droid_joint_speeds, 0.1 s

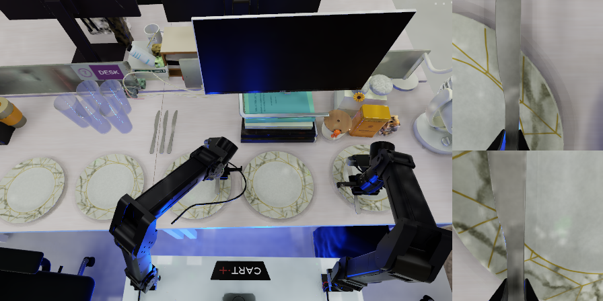R joints -18 93 65 -62 0 -17, 265 -388 58, -1 0 -100, -1 -100 0, 11. L joints -37 110 84 -51 -8 -36, 338 78 57, 25 -1 -97, 0 -100 1, 11. Camera 7 11 927, 43 4 -90, 0 -100 -4

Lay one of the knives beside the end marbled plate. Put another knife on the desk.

[-0.44, 0.22, 0.24, -0.02, 0.00, -0.44, 1.00, -0.22, -0.01, -0.01, -0.03, -0.04, -0.22, 1.00]
